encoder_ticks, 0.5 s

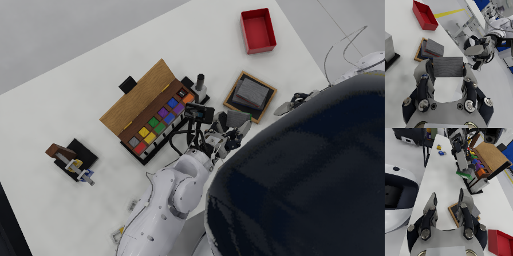R joints -8 -21 -25 -85 -75 -13 -54, 290 -217 158, 12 94 -33, 96 -4 27, 48. L joints 33 -64 -13 -85 16 -9 -7, 355 -125 156, 27 -91 -31, -67 -41 62, 63. Camera 260 71 1023, 16 -10 -98, -54 -84 0
1952,1808,1767,1077,1195,1899,1429,48,2419,1320,1896,1084,2226,1943,1964,63

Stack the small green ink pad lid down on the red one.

1952,1791,1791,1205,1080,1734,1381,46,2310,1180,1949,1169,2326,2078,1797,22
